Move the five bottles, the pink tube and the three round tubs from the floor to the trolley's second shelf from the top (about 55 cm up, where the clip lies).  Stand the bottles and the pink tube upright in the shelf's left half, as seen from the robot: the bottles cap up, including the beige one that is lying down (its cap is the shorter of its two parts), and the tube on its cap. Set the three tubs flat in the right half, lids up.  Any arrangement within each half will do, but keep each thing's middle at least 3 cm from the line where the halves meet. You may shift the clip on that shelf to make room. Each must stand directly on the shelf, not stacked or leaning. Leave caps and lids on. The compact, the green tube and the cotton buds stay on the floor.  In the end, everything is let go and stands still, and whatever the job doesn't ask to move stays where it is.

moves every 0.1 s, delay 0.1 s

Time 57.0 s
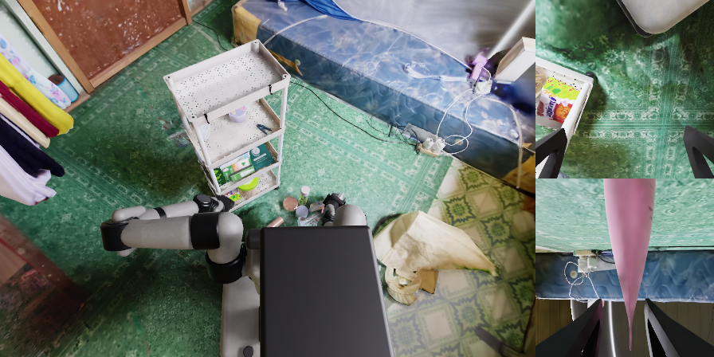C563 R595842399559546566425501567033e572747321 L450786348497600501446499416089e410674297

R498499503
R497499503
R497499503
R498499502
hold
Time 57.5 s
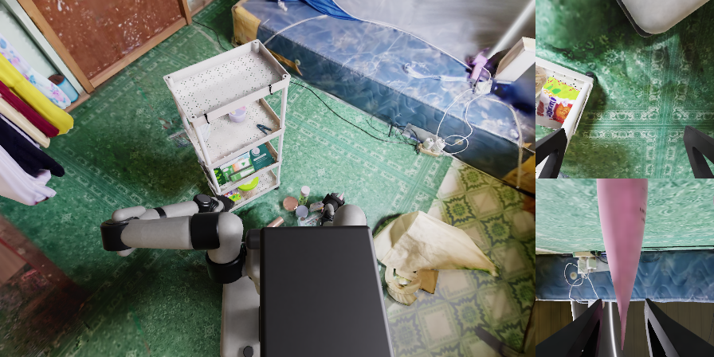C563 R594842399559547566425500567033e571747322 L450786348497600501446499416089e410674297

hold
hold
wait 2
R504499499500502499481
R508497497500503499481
R507497498500503499484
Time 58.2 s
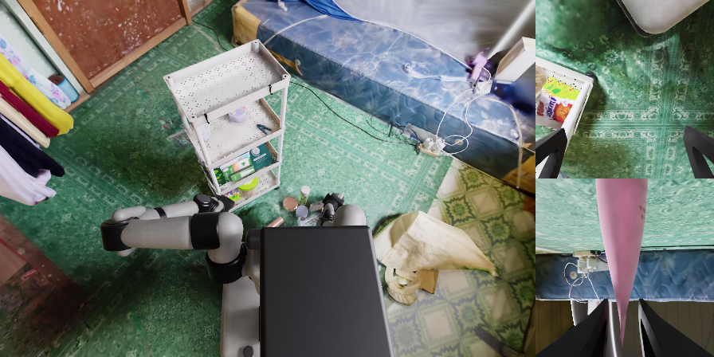C563 R595841399559546566426500567018e571747322 L450786348497600501446499416089e410674297

R505498499500502499494
R504499498
R504500498
R503500499
R503500498
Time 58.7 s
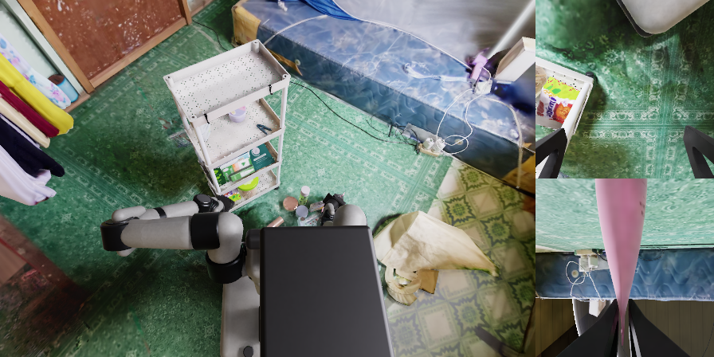C563 R596841399560546565426500568007e572746322 L450786348497600501446499416089e410674297

R499496499500501501494
R500491500500500500494
R504486501500500500494
R510483500
R506478503501498497494
